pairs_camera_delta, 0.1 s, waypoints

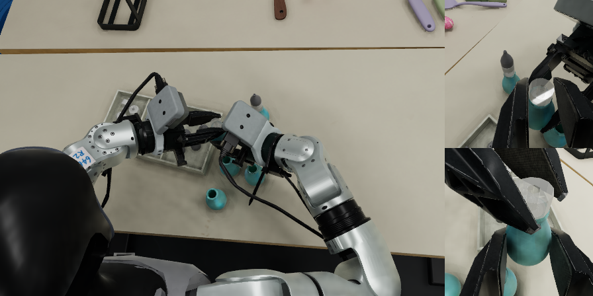R -3 -23 727, -74 -22 63, 47 -84 26, 29. L -10 -39 688, 92 -19 34, 33 85 -41, 19. Camera 742, -18 -37 -91

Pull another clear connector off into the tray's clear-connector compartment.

R: position x=+0 y=+1 z=+2 rotation rx=-0.5 ry=+0.1 rz=-0.1 grip=-29 | L: position x=-6 y=-10 z=-24 rotation rx=+0.2 ry=+0.5 rz=-0.5 grip=-19
